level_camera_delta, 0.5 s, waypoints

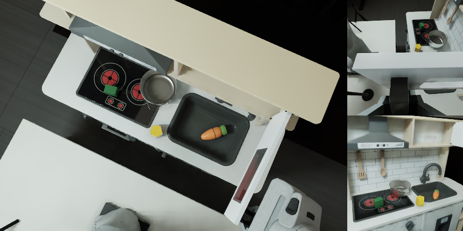R 159 718 -108, -42 88 22, 47 0 88, 12. Camera 1055, 0 99 16, 100 0 0

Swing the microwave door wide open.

R510451493499522494538
